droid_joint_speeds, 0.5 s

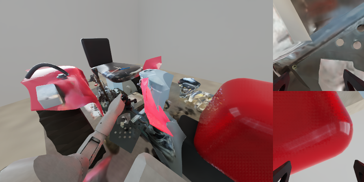R joints 50 -100 -79 151 21 -11 80, 392 -215 597, 81 0 -59, 27 89 37, 89. L joints 7 27 13 -92 -52 31 81, 584 479 150, 41 -7 -91, -69 -67 -26, 79. Torso joints -100. Base. Head 33 35. Camera 111 79 799, 69 45 -57, 54 -84 -1

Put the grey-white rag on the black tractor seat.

[0.00, 0.00, 0.00, 0.00, 0.00, 0.00, 0.00, 0.00, 0.00, 0.12, -0.15, 0.22, 0.05, -0.04, 0.06, 0.11, 0.000, 0.000, 0.000, 0.000, 0.00, 0.00]
